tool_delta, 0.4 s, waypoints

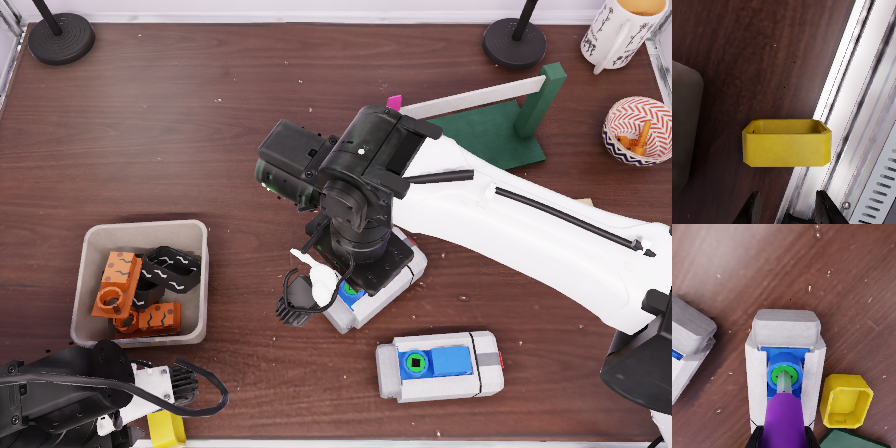R 25 590 220, 0 100 1, -69 -1 73, 22. L -224 625 58, 25 97 8, 31 0 -95, 32. Camera 723, 0 90 43, 100 0 0

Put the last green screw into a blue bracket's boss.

R501495488497501498478 L499500500501499499499
